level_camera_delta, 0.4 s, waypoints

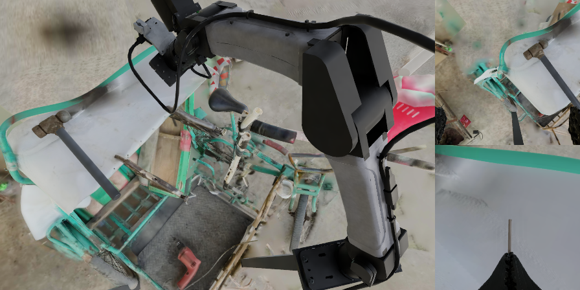R -85 510 426, -44 85 30, 56 0 83, 2. L -389 243 156, -10 88 47, 99 2 17, 94. Camera 564, 9 90 42, 100 -9 0

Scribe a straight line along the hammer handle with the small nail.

R440521460495482497498 L500500500
